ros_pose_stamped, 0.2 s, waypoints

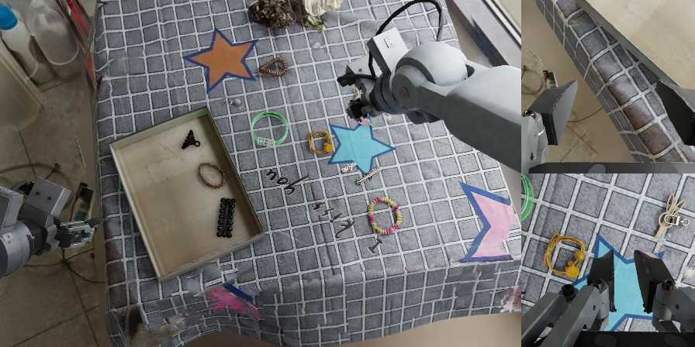R 609 -92 76, 28 23 -93, 62 -78 -1, 19. L 313 353 121, 52 -12 -85, -23 -97 0, 69. Camera 115 10 972, 35 6 -93, 16 -99 0
right_pose: {position: {x: 0.6093, y: -0.0921, z: 0.0756}, orientation: {x: -0.929, y: -0.323, z: -0.170, w: 0.062}}
right_gripper: {position: 0.0189}
left_pose: {position: {x: 0.3126, y: 0.3535, z: 0.1211}, orientation: {x: 0.955, y: -0.109, z: 0.275, w: 0.032}}
left_gripper: {position: 0.0690}

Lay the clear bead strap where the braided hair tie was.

right_pose: {position: {x: 0.6444, y: -0.1487, z: 0.0721}, orientation: {x: -0.935, y: -0.303, z: -0.176, w: 0.057}}
right_gripper: {position: 0.0198}
left_pose: {position: {x: 0.3127, y: 0.3535, z: 0.1211}, orientation: {x: 0.955, y: -0.109, z: 0.274, w: 0.032}}
left_gripper: {position: 0.0692}
